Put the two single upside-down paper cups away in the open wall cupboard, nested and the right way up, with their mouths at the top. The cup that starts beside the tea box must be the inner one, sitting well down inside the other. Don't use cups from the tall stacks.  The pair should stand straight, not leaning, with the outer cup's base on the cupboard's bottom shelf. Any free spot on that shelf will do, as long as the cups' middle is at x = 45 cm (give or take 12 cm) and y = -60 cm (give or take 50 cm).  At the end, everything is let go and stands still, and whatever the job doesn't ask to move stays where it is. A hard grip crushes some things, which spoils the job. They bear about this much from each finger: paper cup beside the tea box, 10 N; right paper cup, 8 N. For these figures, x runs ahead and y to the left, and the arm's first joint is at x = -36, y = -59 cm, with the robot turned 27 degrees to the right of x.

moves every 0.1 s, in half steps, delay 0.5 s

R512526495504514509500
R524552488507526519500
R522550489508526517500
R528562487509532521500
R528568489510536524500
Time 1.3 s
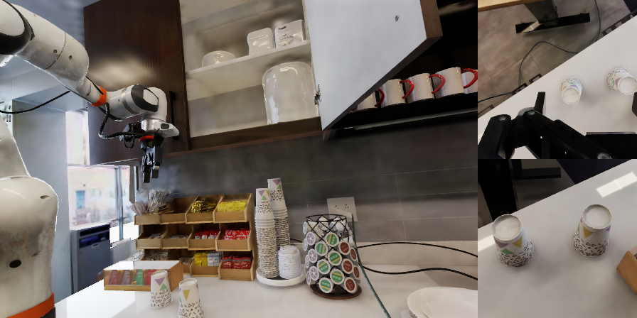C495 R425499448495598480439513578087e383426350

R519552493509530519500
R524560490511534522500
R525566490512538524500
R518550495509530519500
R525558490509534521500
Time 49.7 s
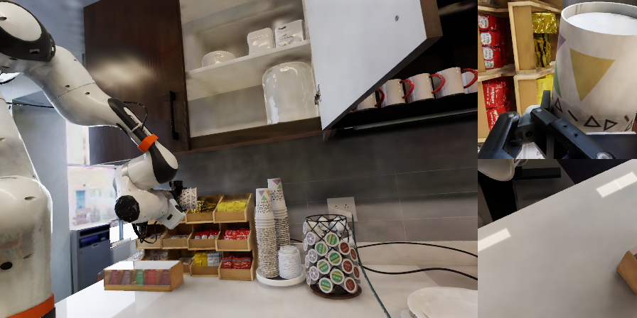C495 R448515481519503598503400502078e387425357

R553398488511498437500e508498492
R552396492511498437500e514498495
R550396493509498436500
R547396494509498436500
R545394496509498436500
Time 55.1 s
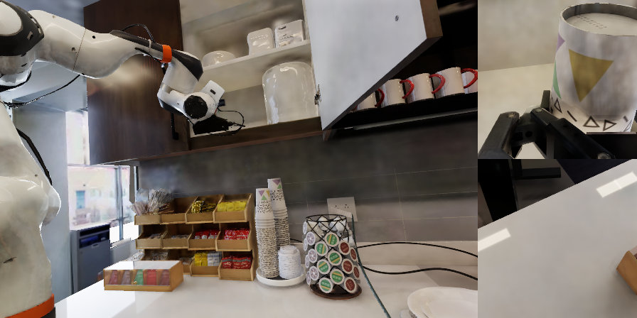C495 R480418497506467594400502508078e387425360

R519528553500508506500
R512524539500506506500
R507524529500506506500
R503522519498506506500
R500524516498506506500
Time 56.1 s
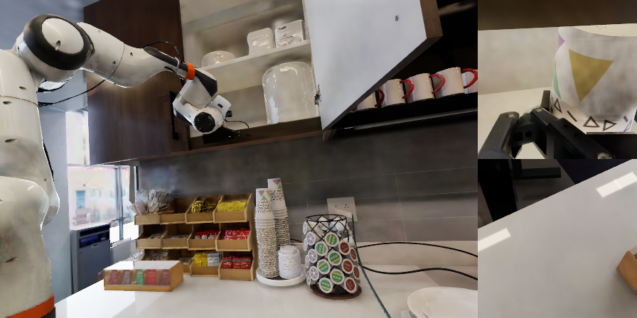C495 R486424516510466594401502512078e404426370

R490516506498504506500
R488514505501504504500
R489512503501504504500
R489512503501504504500
R489514503498504506500
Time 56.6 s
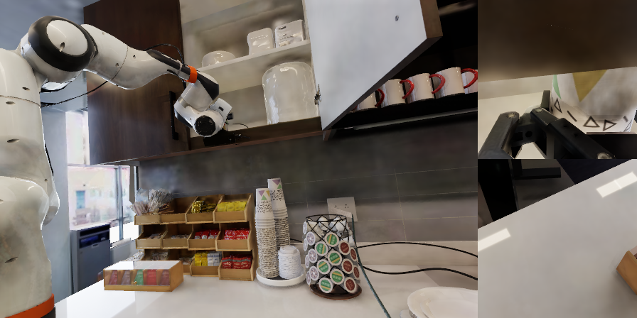C495 R487427517511467594401502512078e405426370

R489512503498502506500
R489514503498502506500
R489514503498502506500
R489514503498502506500
R489514503498502506500
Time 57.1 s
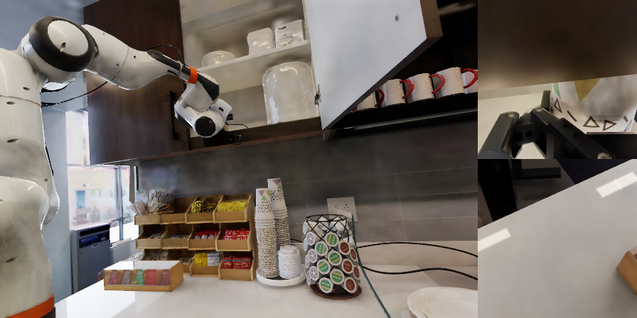C495 R487427517511466594401502513078e405426370

R489512503498502506500
R491510504
R494508500
R496506499
R499506498
R499506498
R499506498
R499506498
R499506498
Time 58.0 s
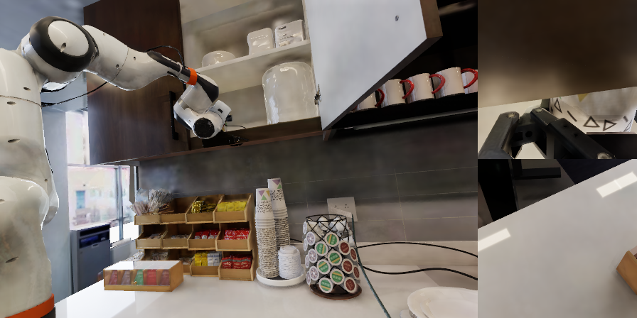C495 R486428518511466594401500512078e405426370

R498506499
R496504499
R496504499
R497504497
R497504497
R497504497
R497504497498502499509
R497504497498502499509
R497504497498502499507
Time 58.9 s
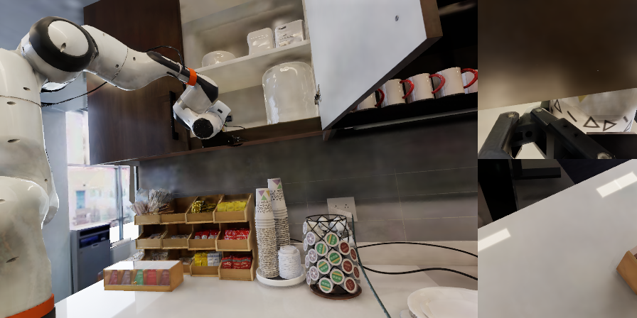C495 R486428518512467593401499513078e405426370

hold
R499496496
R499494496
R499494496
R499494498
R501496498
hold
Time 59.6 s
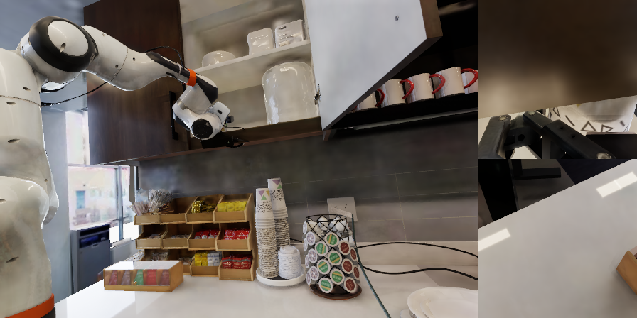C495 R486429518513468594401499513087e405426370

R498500483
R496502468
R494500440
R488498418
R482494402
R476494392504494501500
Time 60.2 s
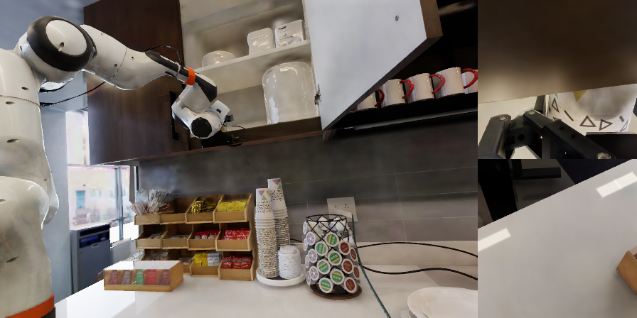C495 R486429517513468594401500514087e403426370

R474496406504494501500
R471500409502492501500
R472502415502492501500
R472504422500490500500
R476504444500490500500
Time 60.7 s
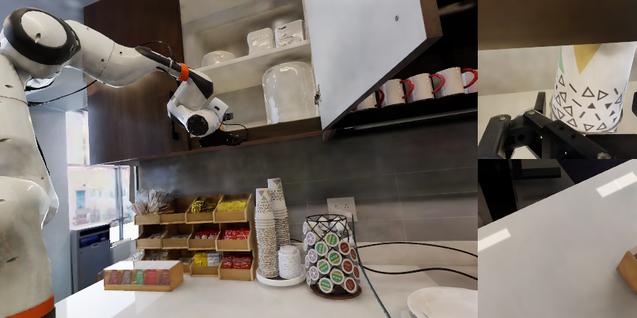C495 R486429507516468593401500517087e397425366

R476502452500490500500
R478502461500490500500
R479502463500488500500
R482502466500488500500
R483502470498490499500
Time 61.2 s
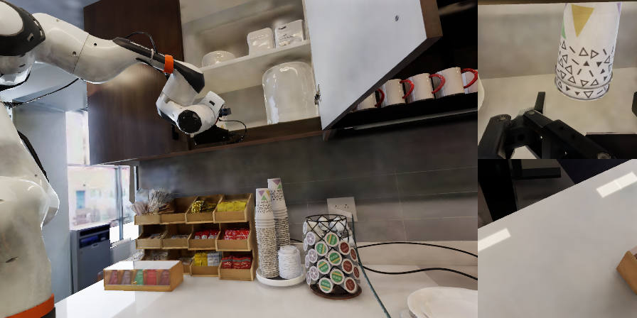C495 R484428492517467593402500518087e385425359

R484502475498490501500
R483500479498490501500
R483500481500490500500
R484500481500490500500
R487502486500488500500
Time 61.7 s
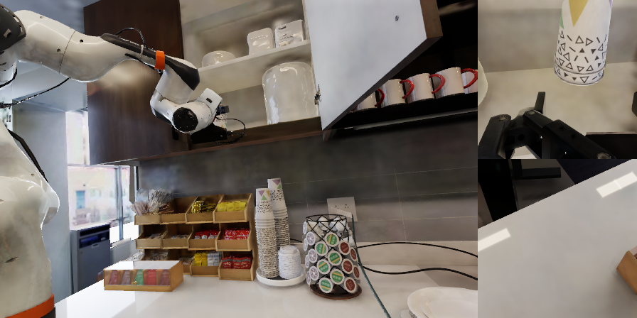C495 R483429485517466593402500518087e380426355

R488502492500488500500
R488500497498490499500
R490500499498490499500
R489500501498490499500
R489500501498490501500
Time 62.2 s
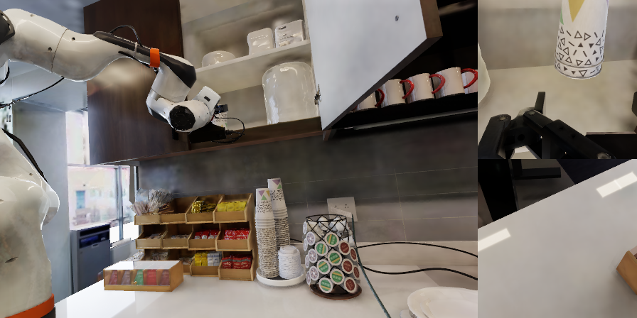C495 R482429481518467593402500519087e377427354

R491500502498490501500
R491500502498490501500
R491500502498490499500
R491500502498490499500
R491500502498490499500
R491500502498490499500
R491500502498490499500
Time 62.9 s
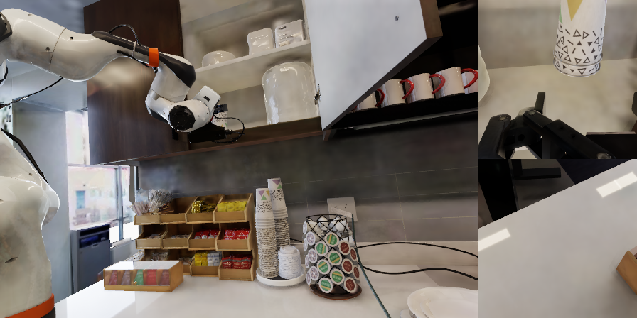C495 R482429480517466593402500518087e376427353

R491500502500490500500
R494500500499492502500
hold
R497502503
R497502503
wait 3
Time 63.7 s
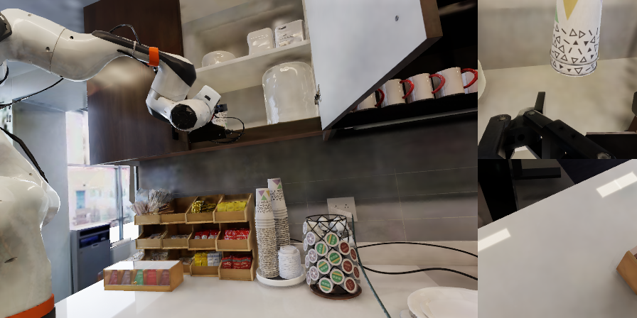C495 R481428480515467593401500516087e376427354

hold
hold
hold
hold
hold
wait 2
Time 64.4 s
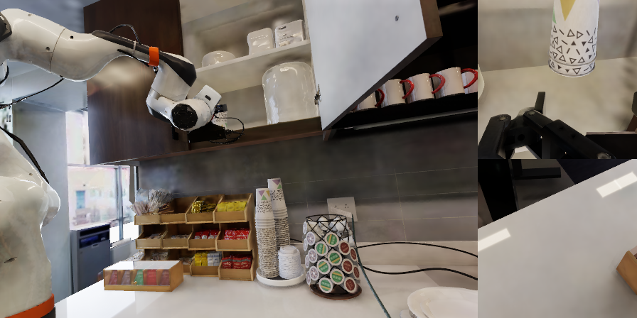C495 R481428480513467593401499514087e376427354

hold
hold
hold
hold
hold
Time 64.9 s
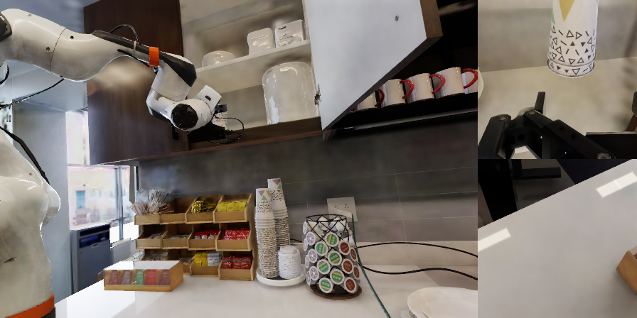C495 R480429480513467594401499514087e376427354

hold
hold
hold
hold
hold
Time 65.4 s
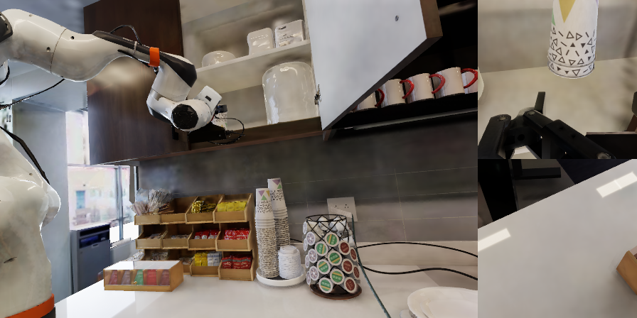C495 R481429480513467594401499514087e377427354

done
